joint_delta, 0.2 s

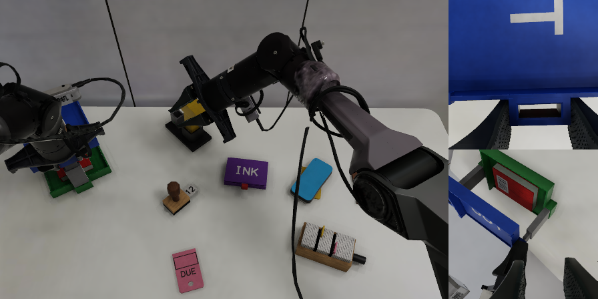R joints 28 141 -135 45 64 57, 455 92 179, 5 77 -64, -65 -46 -61, 24. L joints -5 103 -69 18 45 -48, 402 314 120, 29 17 -94, 50 -87 0, 36. Camera -2 20 688, 59 -1 -80, -2 -100 0

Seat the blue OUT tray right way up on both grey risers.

R500500500500500500501 L499503503504495494464
